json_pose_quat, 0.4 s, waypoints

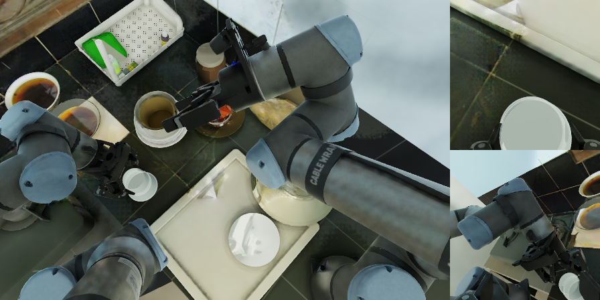R 312 89 331, -20 89 -40, 78 -11 -62, 88. L 266 230 60, -12 -40 -91, -97 26 1, 65. Camera 74 -5 759, 38 -1 -93, 0 -100 1
{"right": {"position": [0.312, 0.089, 0.331], "rotation": [0.521, -0.725, -0.419, -0.166], "gripper": 0.088}, "left": {"position": [0.266, 0.230, 0.060], "rotation": [0.172, 0.595, -0.775, 0.126], "gripper": 0.065}}

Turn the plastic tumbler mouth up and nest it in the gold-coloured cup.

{"right": {"gripper": 0.087}, "left": {"position": [0.267, 0.229, 0.097], "rotation": [0.180, 0.590, -0.776, 0.135], "gripper": 0.025}}
